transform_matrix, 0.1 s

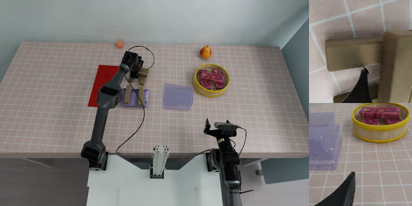R 169 -305 124, 91 -3 -40, -6 -100 -5, 100. L 547 126 37, 30 -10 -95, 90 -29 31, 69. Camera -183 18 999, 46 0 -89, 1 -100 1
right matrix: 0.402 -0.055 0.914 0.169 -0.065 -0.997 -0.032 -0.305 0.914 -0.047 -0.404 0.124; gripper: 0.100
left matrix: 0.309 0.903 0.297 0.547 0.951 -0.293 -0.098 0.126 -0.002 0.313 -0.950 0.037; gripper: 0.069

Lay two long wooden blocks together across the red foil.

right matrix: 0.401 -0.055 0.914 0.169 -0.065 -0.997 -0.032 -0.305 0.914 -0.047 -0.404 0.124
left matrix: 0.326 0.920 0.219 0.523 0.946 -0.316 -0.076 0.129 -0.001 0.232 -0.973 0.038; gripper: 0.065
